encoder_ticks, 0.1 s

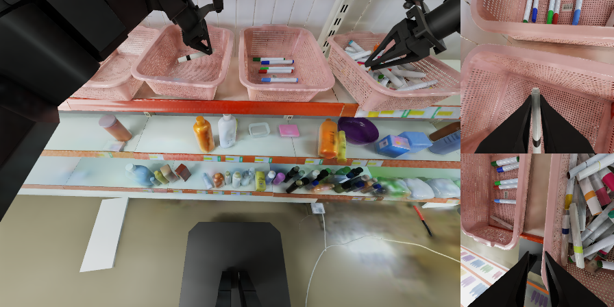R joints -69 61 54 -93 -96 -24 82, 597 -331 133, 26 38 -89, 12 -92 -36, 25. L joints 82 -18 -68 39 56 -60 -52, 759 102 89, 27 -44 -86, -96 -19 -21, 13. Torso joints 40. Base. Camera 218 26 338, 50 0 -87, 1 -100 0
1269,2740,2668,989,950,1774,2979,25,2981,1842,1270,2492,2688,1366,1457,13,40,0,0,2048

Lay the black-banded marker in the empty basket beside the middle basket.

1213,2752,2751,1037,944,1846,2986,25,2982,1841,1249,2496,2536,1356,1571,0,40,0,0,2048
